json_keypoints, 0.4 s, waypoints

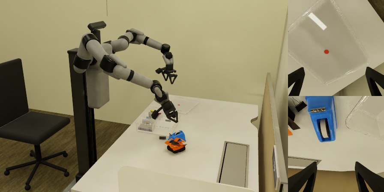R 552 -106 135, 41 30 -86, -48 87 7, 56. L 362 413 196, 0 0 -100, -71 70 0, 89. Camera 943 -1638 850, -34 88 -34, 93 36 0
{"right": {"points": [502.5, -141.6, 238.2, 570.6, -139.5, 132.3, 533.8, -72.9, 137.5]}, "left": {"points": [361.3, 413.1, 316.0, 322.8, 451.3, 195.8, 400.9, 374.8, 196.2]}}

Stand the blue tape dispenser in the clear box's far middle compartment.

{"right": {"points": [505.1, -159.1, 223.2, 578.0, -154.9, 120.4, 536.3, -89.6, 122.8]}, "left": {"points": [361.3, 413.2, 316.0, 322.8, 451.5, 195.8, 400.9, 375.0, 196.2]}}
